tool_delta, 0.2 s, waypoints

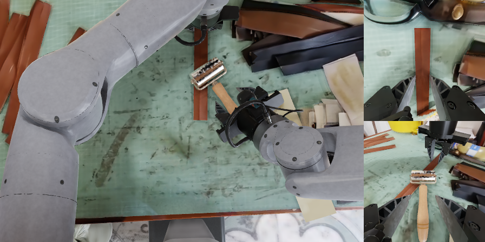R 97 859 182, -38 71 58, 83 0 55, 51. L 43 895 338, -1 100 0, 100 1 -1, 29. Camera 909, 0 99 15, 100 0 0

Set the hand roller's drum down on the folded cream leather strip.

R503499499500501500501 L500500500500500500485
